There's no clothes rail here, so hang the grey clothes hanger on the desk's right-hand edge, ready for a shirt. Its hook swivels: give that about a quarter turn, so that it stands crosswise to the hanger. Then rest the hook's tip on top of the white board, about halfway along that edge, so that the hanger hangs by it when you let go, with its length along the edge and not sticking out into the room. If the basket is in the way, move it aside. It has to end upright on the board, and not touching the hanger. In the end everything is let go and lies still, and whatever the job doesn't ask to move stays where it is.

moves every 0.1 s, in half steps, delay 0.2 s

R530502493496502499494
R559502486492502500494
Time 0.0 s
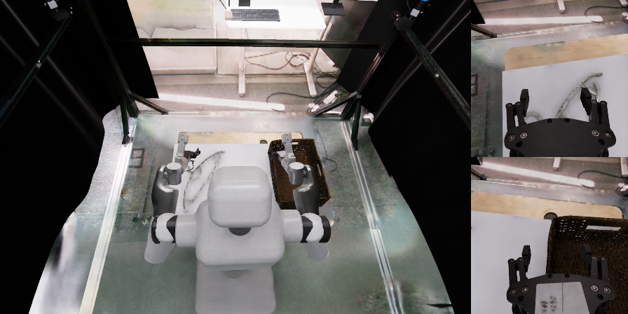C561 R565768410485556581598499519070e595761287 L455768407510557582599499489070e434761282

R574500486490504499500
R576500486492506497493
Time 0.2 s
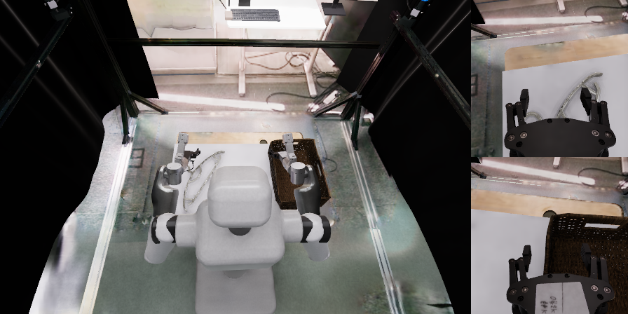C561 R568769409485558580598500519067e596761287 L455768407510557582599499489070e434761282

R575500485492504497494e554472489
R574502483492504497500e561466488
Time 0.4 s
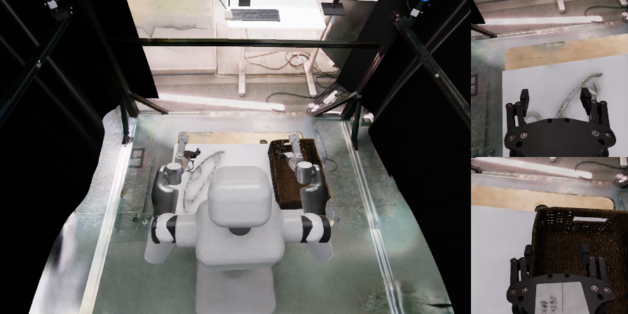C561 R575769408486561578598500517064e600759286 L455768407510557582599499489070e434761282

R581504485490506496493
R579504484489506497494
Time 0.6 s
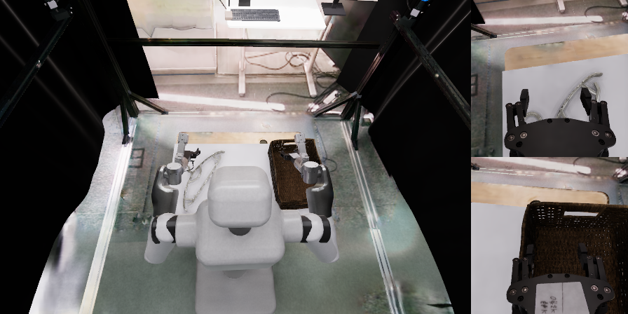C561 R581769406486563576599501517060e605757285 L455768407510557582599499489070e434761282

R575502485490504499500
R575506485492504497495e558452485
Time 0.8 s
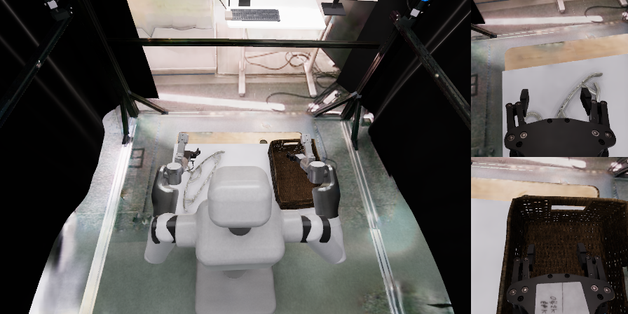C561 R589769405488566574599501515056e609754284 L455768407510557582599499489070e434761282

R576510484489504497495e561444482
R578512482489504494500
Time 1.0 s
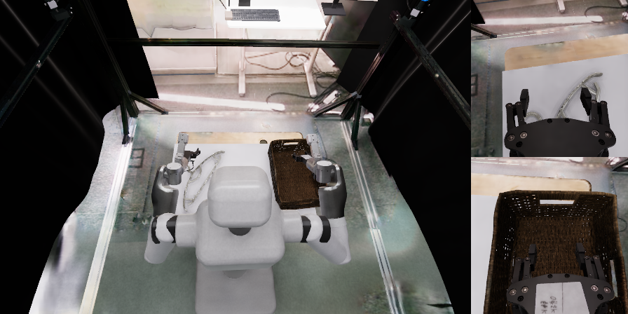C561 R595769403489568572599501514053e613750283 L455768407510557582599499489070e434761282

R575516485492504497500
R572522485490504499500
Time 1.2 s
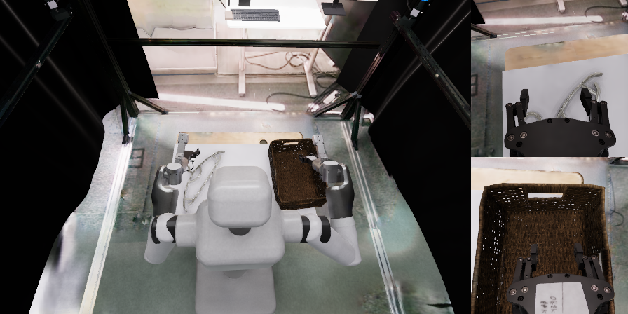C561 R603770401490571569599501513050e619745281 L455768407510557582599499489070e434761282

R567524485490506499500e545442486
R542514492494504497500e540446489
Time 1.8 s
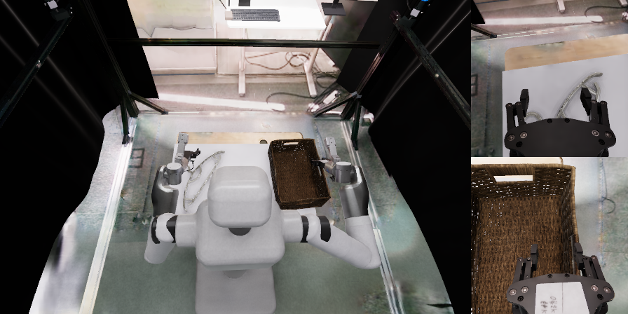C561 R618775398493576564600500510049e628733278 L455768407510557582599499489070e434761282

R524506496e524458499
R523508494496502496500
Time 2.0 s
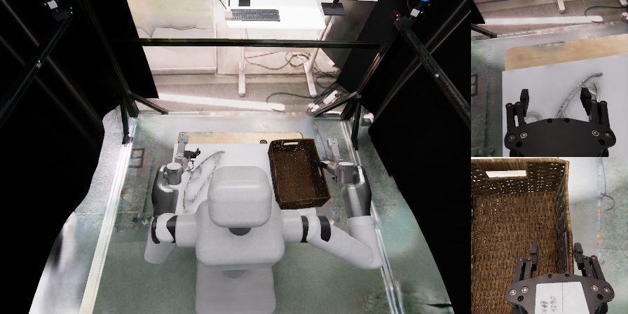C561 R621776398493577563600501509049e630731277 L455768407510557582599499489070e434761282

R517508494
R514506497
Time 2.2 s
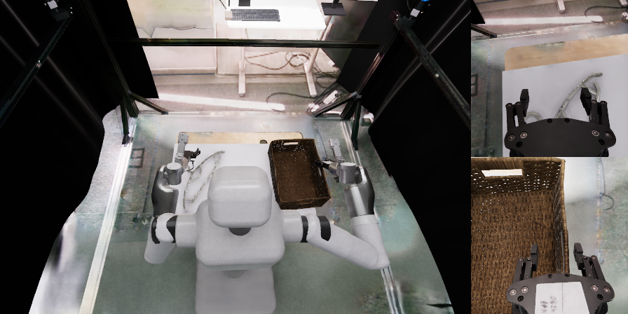C561 R623777397494577563600500509049e632727277 L455768407510557582599499489070e434761282

R516506496497500500500e514470500
R514504497e517466503
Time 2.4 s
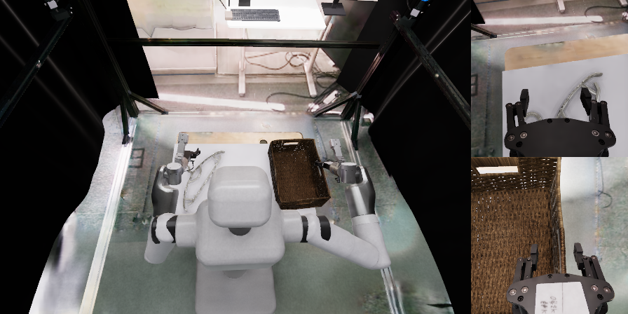C561 R624777397495578562600500509049e632726277 L455768407510557582599499489070e434761282

R514504497
R507502499
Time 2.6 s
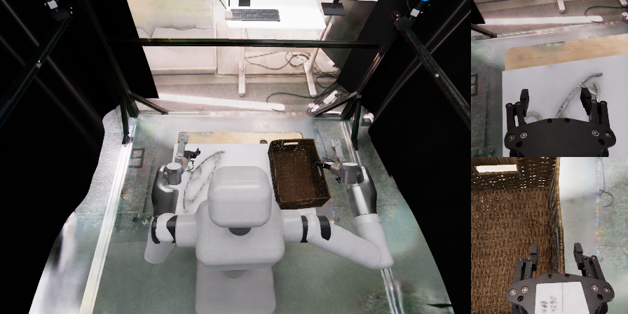C561 R625778396494578562600501509049e633724277 L455768407510557582599499489070e434761282

hold
hold
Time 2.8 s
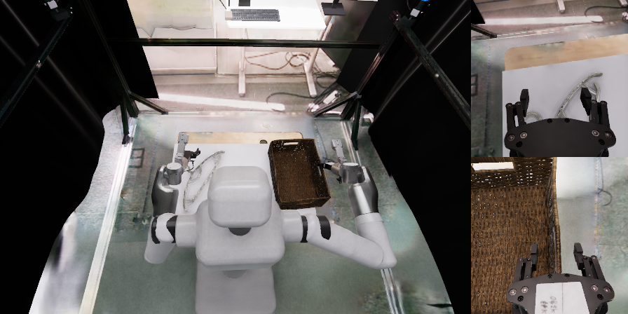C561 R626778396495579561600500509049e634722277 L455768407510557582599499489070e434761282

hold
hold
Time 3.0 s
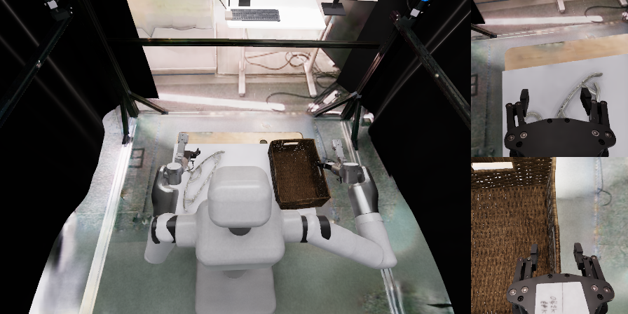C561 R626778396495579561600500509049e634722277 L455768407510557582599499489070e434761282

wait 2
R503530506
R504558513
R503562509
R501548507
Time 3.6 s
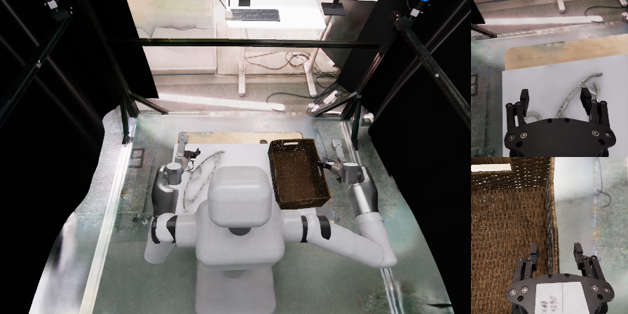C561 R627781397495578562600500509049e635722278 L455768407510557582599499489070e434761282

R500540508 Le482492501
R499526504500498500460 Le482492501
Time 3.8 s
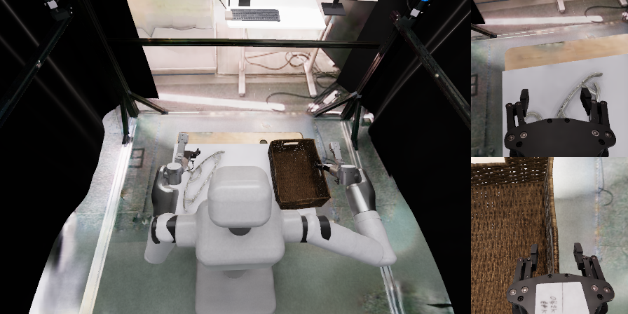C561 R627787398495579562600500508049e635723280 L455768407510557582599499489070e433761282

R499510501500498500460
R500502500500500500463
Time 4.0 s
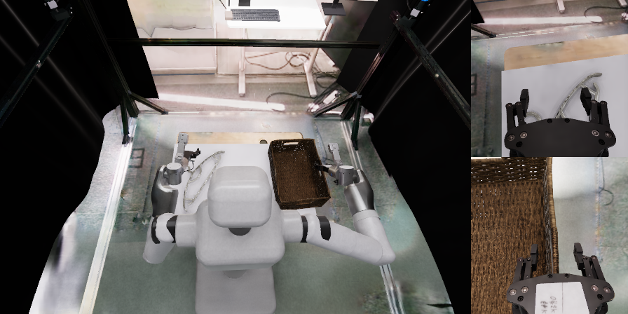C561 R627791399495579562600500509044e635723281 L455768407510557582599499489070e432760282

R500502500500500500483
R500500500500500500493
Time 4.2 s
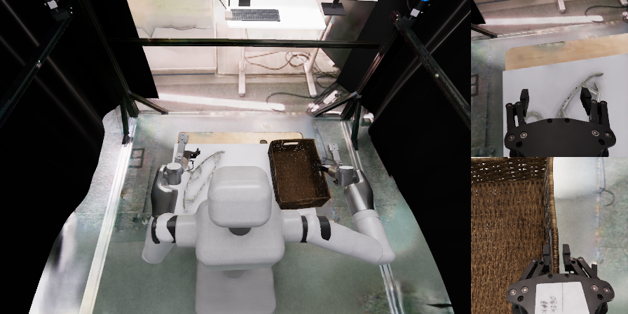C561 R627791399494579562600500509013e635723281 L454768407510557582599500488070e432760282

R500500500500500500493
R500502500500500500493
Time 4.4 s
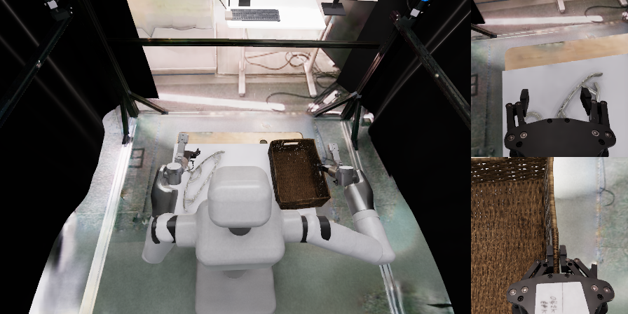C561 R627791399494579562600500509009e635723281 L455768407510557582599499489070e432760282

R487502499
R476500498
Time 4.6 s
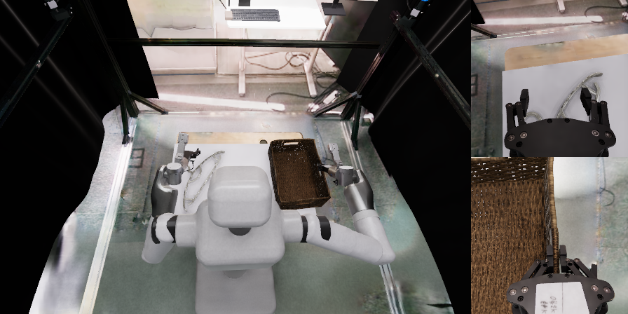C561 R627791399494579562600500509009e635723281 L455768407510557582599499489070e432760282

R448500498
R424502497
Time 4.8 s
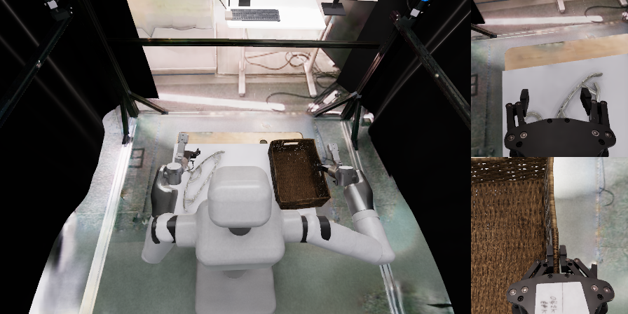C561 R627791399495579562600499509009e634724281 L455768407510557582599499489070e431760282

R436502498 Le479492501
R436502498 Le476490501
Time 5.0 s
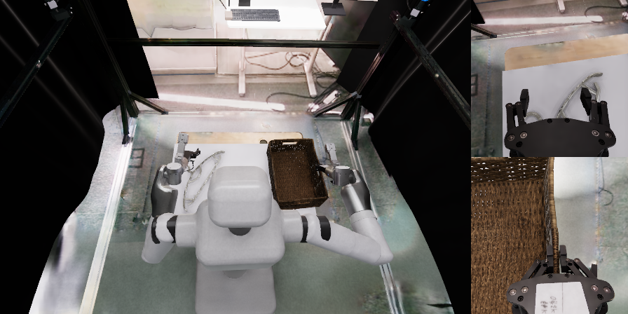C561 R623791399496579562600499508009e633726281 L455768407510557582599499489070e431760282

R429502497
R435502497
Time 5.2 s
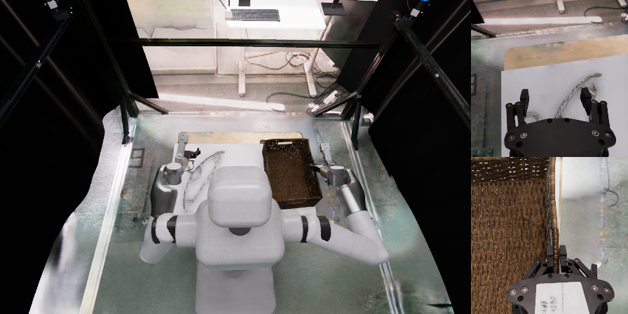C561 R617791399496578562600499508009e632728281 L455768407510557582599499489070e430759282

R435502497
R429502497 Le476488501
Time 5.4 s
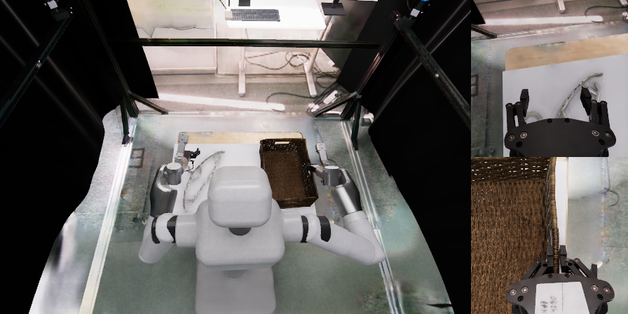C561 R611791399496578562600499508009e630731281 L455768407510557582599500488070e429759282

R435502497 Le472486503
R434502495e490516513
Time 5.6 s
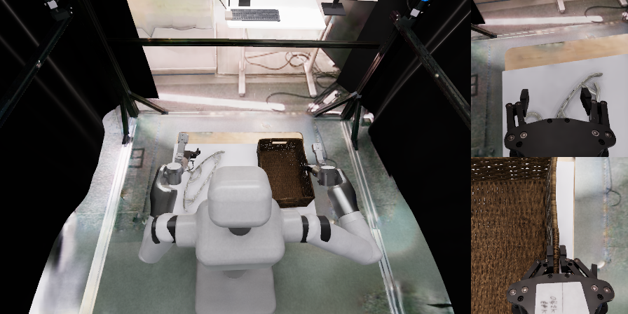C561 R607791399497578562600498508009e629734282 L455768407510557582599499489070e428758282

R428502495e487520518
R434502495
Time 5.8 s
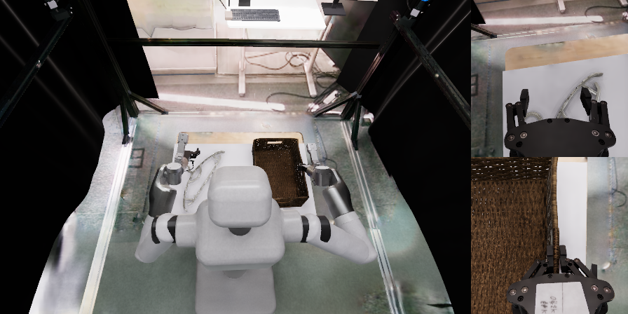C561 R601791399496578562600499508009e627737283 L455768407510557582599500489070e426757283

R434502495 Le476488504
R429502497 Le472486503
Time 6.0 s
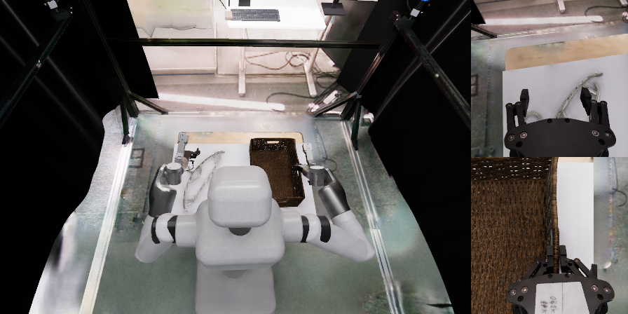C561 R595791399496578562600499508009e626738284 L455768407510557582599500488070e426757283

R434502495
R431502495499496504493e490514521
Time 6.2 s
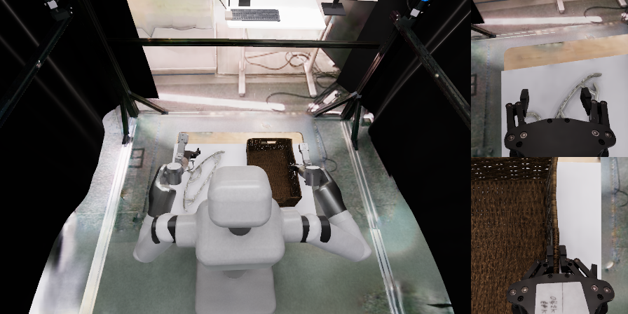C561 R591791399497578562600498508009e624741285 L455768407510557582599499489070e424757283

R428502495e484516527
R435502494 Le476486504
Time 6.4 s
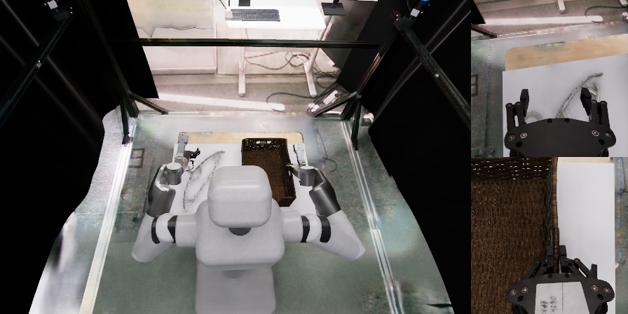C561 R585791398496578562600499508009e621744287 L455768407510557582599500488070e423756283

R463502494499496504529 Le476486504
R487502496499498501529
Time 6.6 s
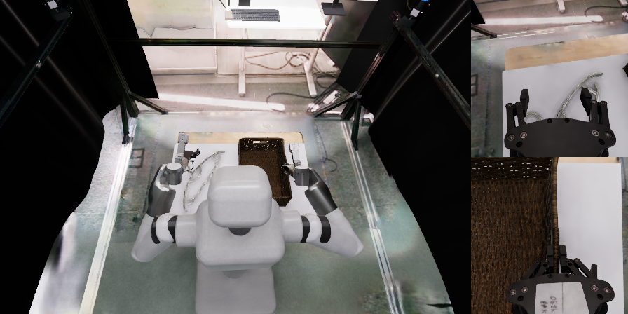C561 R579791398496578562600499508009e620745289 L455768407510557582599499489070e423756283

R494502497499498501523
R496500499500500500506
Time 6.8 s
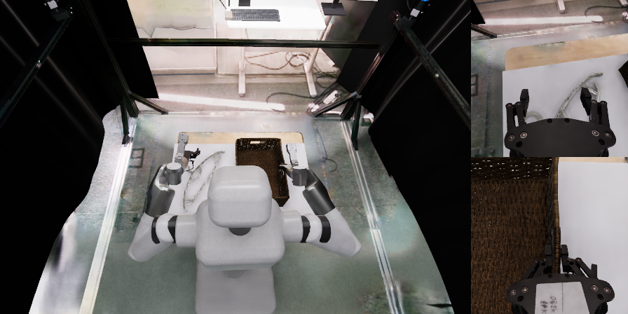C561 R577791398495579562600500509022e619746289 L455768407510557582599500488070e421755283

hold
hold
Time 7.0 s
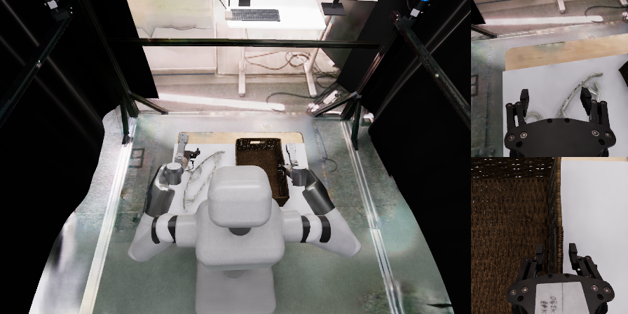C561 R576791398494579561600500509036e619746289 L455768407510557582599500488070e421754283

hold
R499470504506500500500 L503514480493508501491
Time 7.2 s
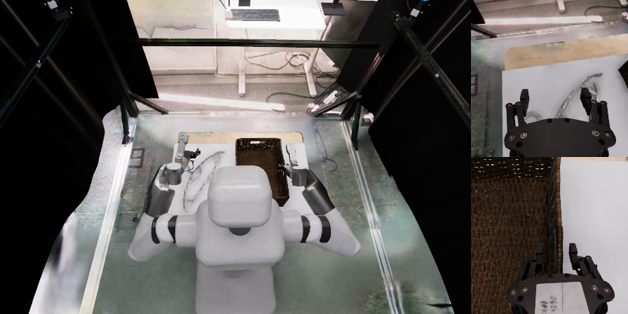C561 R576791398494579561600500509036e619746289 L455768407510557582599499489070e420754283

R499440510513500501500 L503530460487516504491
R501448510513500501500e524476502 L499524465490512504494
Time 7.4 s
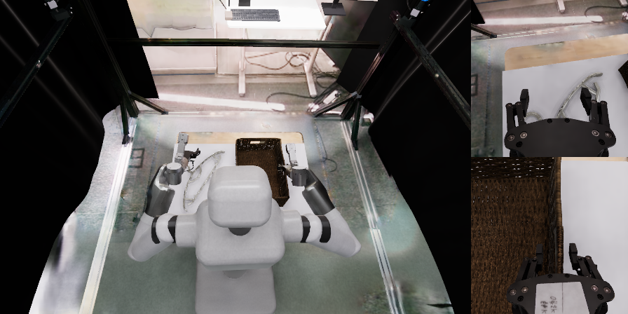C561 R576790398494578562600500509036e619746289 L455769407511557581599499487069e420754283

R510448507507498501500e534466506 L499522467490510504490
R518440504501494501500 L504526465489514503491e452458488
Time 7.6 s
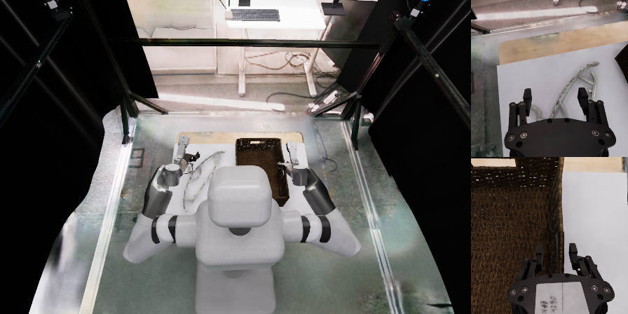C561 R575784399493575565600501509036e620745289 L455772403514561578598500482063e417752281

R518436510504496501500 L502524467490512504494e449456491
R524436507500494503505 L499528467491512506491
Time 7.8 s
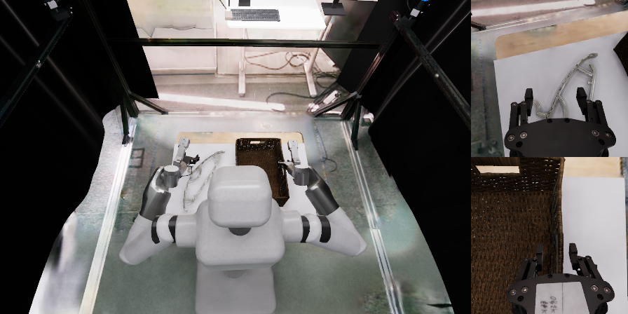C561 R576780399491575566599502511036e623742290 L456774400517563575598500478057e414749280

R528434503494490506505e549432513 L504532465490514504492
R534434509499492504500e556416515 L502532467490512504494
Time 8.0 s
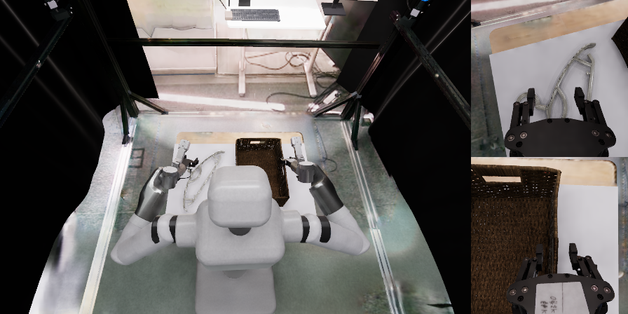C561 R577774399489575565599503513037e626739291 L456776397519566573597500474053e409745279

R532450510499494499500 L500544469491512503492
R523464506496494501500 L502560465490512504493e470464493
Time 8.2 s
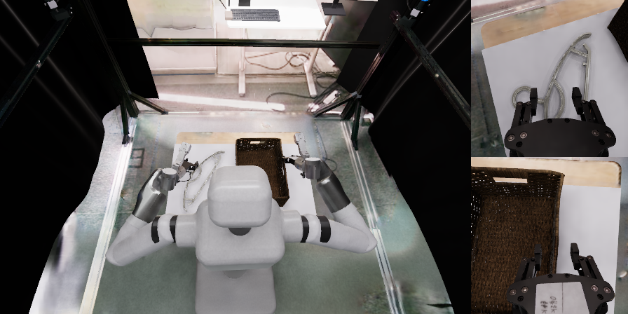C561 R579768399484576563598507517040e630733292 L456779394522569569595500470047e406742278

R520466506e530438507 L499566462487512504495
R517476506500498500500e530434504 L500542475491508503500
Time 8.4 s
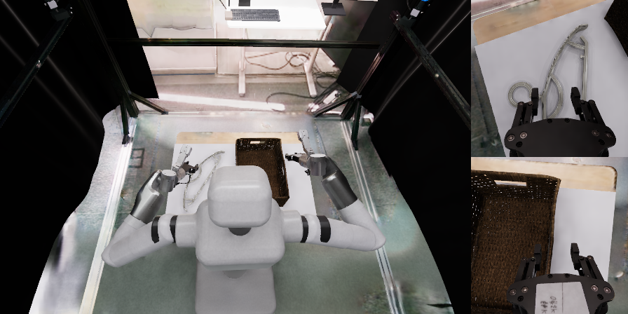C561 R581764399482577562598507520041e634727293 L457783391524570567594500466043e404739277

R517484503499498499505 L499534482494506503493
R510488501496498501505 L502532482496506501493
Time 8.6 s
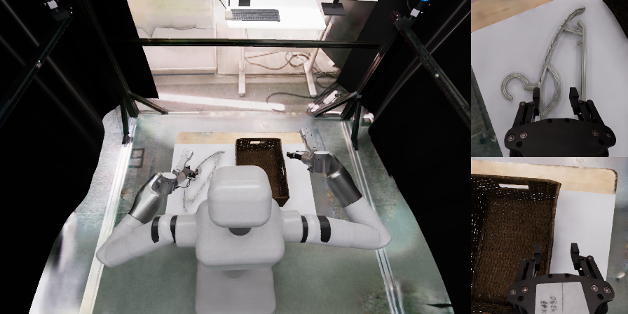C561 R582760400480576561597509521041e636722293 L457789388526573563593500462040e401736277

R511486503e514454503 L499534482494506503495
R510486504500498500500e516448502 L499528484494504503500
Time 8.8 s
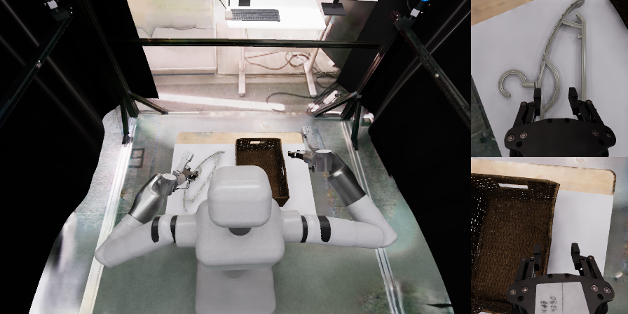C561 R583759400479577560597509522043e638718294 L457792386527574562592500460036e401735277

R511492500 L500520489496504501500
R507494501 L501514493
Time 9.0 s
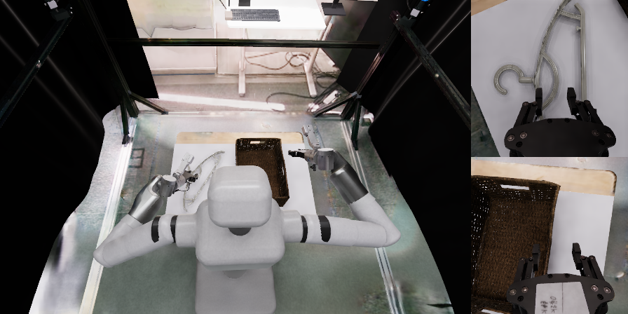C561 R584757401478577560597510522045e639714294 L457795384527576560591500459034e400734277

R504492501499500501500 L500514494499504501500
R506492503e507464501 L500514492
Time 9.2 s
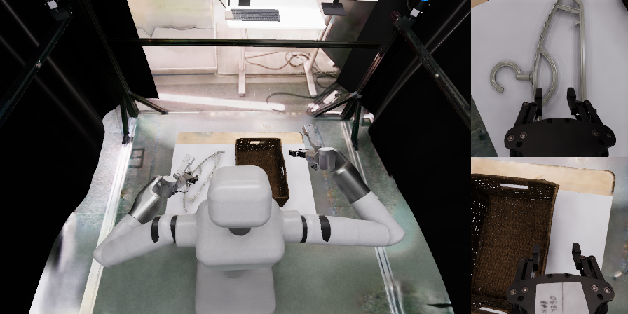C561 R584757400478577559597510523045e640711294 L457797383528576558591500458034e400734277

R506492503e508458500 L500514492497502500500
R510494501499498499500 L501514490497502500500
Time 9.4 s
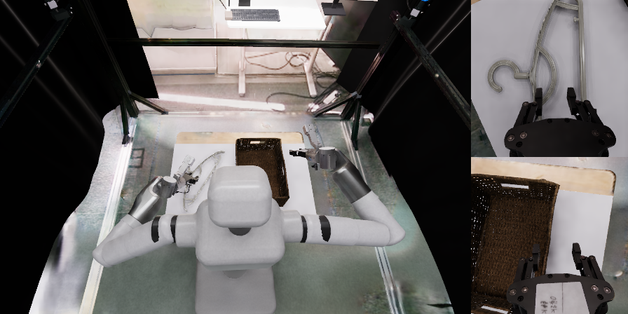C561 R584756400477578559597511523045e640710294 L457798383528577558590500456034e400734277

R506498500 L500510494
R506500500 L499504499
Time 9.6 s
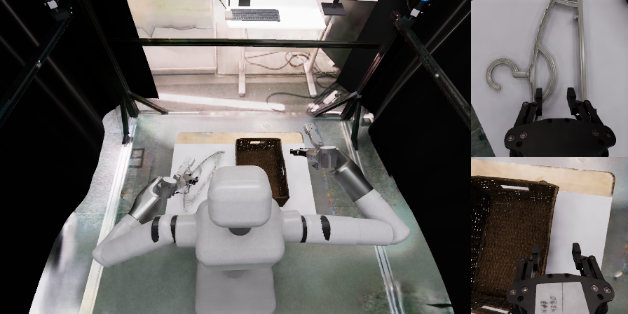C561 R585755401477578559597511524045e641706294 L457799382529577557590499456034e400733277

hold
hold
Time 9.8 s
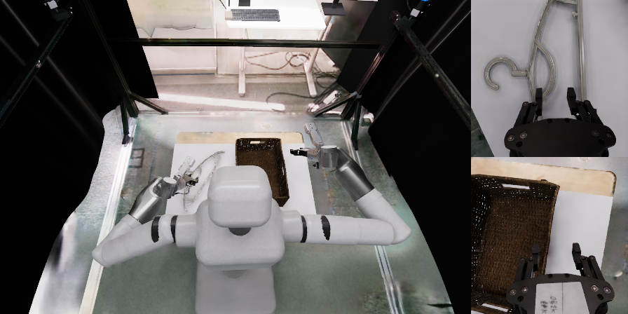C561 R585755401477578558596511524045e641706294 L457800382529577557590499456034e400733277

hold
hold
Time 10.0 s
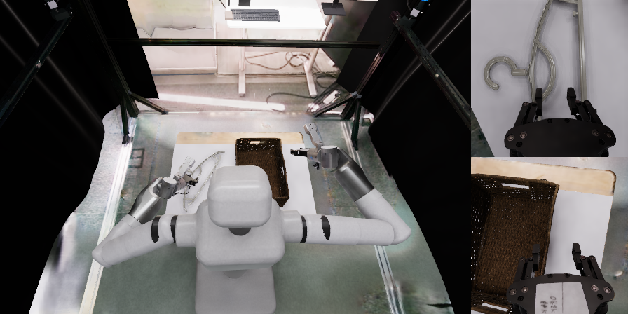C561 R585755400477578558596511524045e641705294 L457800382529577556590499456034e400733277

L510522513
L520542528499500499500
L527552538499498496500
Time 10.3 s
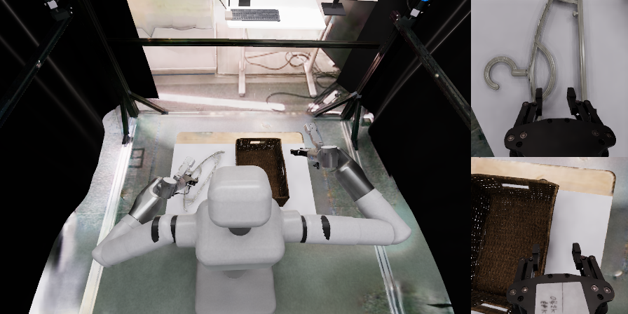C561 R585755400477578558596511524045e641705294 L457801382528577557590500455034e400734278

L525550540500498494500
Re503482500 L522544534
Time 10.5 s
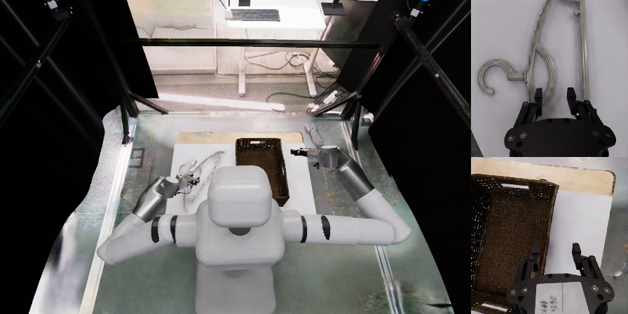C561 R585755400477578558596511524045e641705294 L459807386529578556590499456034e403739281

Re503480500 L517536528
L511522520
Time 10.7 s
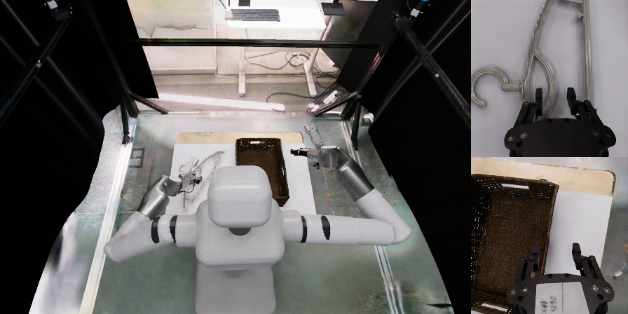C561 R585755401477578558596511524045e641705294 L461811389530577556590498456034e405742283

L508512511
L506504506500500500467
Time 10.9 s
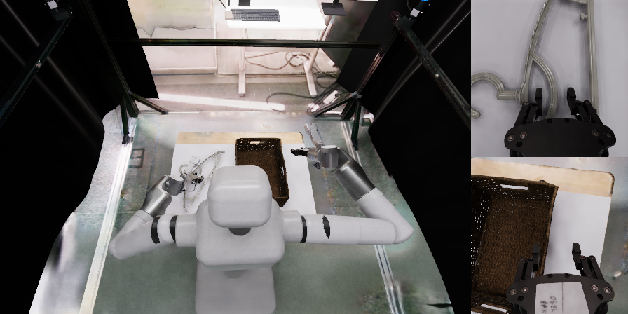C561 R586755401477578559597510524045e641703294 L462814391530577556590497456034e407744285

L504500504500500500467
L501500501500500500479
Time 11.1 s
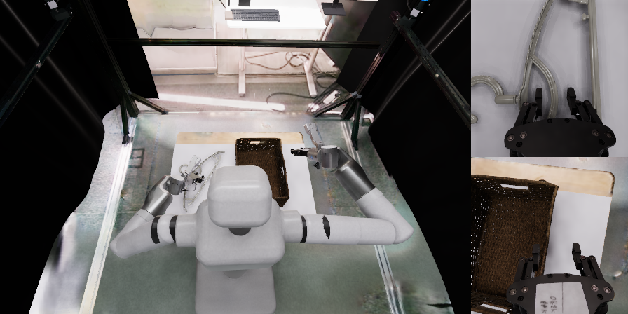C561 R586755401477578558597511524045e641703294 L463815392530577556590497456028e408745286

L501500501500500500491
L501500501500500500491
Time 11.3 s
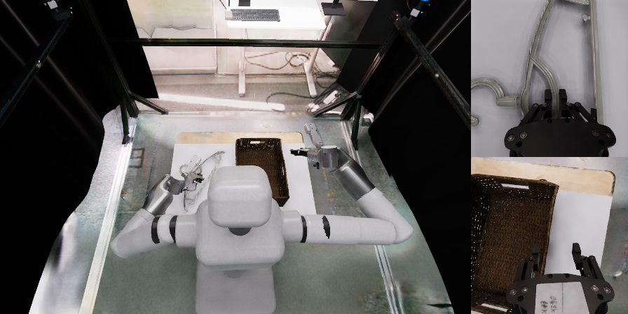C561 R586755401477578558596511524045e641703294 L463815392530577556590497456011e408745287

L501500501500500500491
R501494501 L500470500
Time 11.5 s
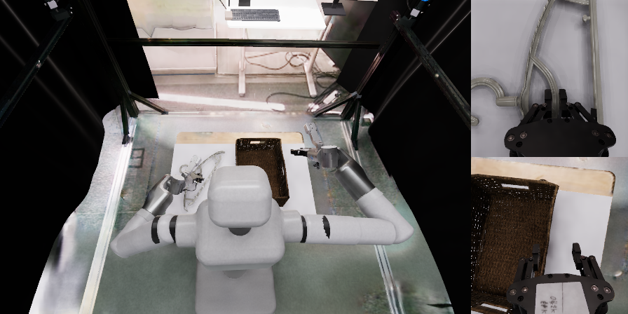C561 R586755401477578558596511524045e641703294 L463815392530577556590497456011e408745287

R504490501499498501500 L500440500
R506488503 L500432503
R510486504e503478500 L500434503
